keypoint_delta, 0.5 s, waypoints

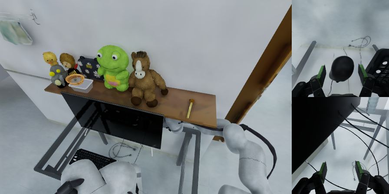R -51 1084 670, -90 41 -15, -16 0 99, 71. L -175 1120 335, 6 95 31, -98 0 18, 78. Camera 1141, -2 71 70, 100 3 0

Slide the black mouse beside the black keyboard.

R500500500500500496500500504 L503471509505499503496499502
